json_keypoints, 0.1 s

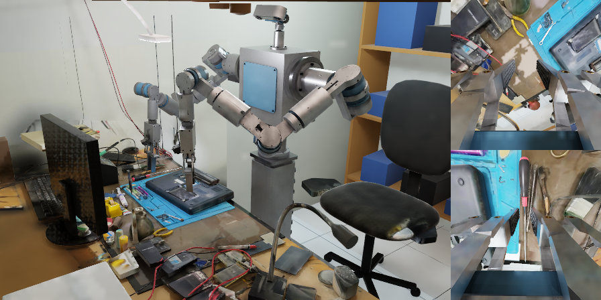R 385 -404 43, 9 1 -100, 9 -100 0, 23. L 478 129 189, -5 -5 -100, -60 -80 8, 43. Camera 1094 1239 773, -53 -78 -34, -83 56 0
{"right": {"points": [373.6, -404.8, 162.7, 383.1, -382.7, 43.2, 386.7, -425.4, 43.3]}, "left": {"points": [484.3, 135.9, 308.5, 459.3, 104.3, 191.2, 496.7, 154.3, 186.5]}}

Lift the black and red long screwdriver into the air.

{"right": {"points": [372.5, -404.8, 157.6, 381.9, -381.8, 38.1, 386.0, -425.9, 38.1]}, "left": {"points": [484.2, 132.8, 307.2, 458.6, 100.5, 190.1, 496.8, 151.0, 185.0]}}
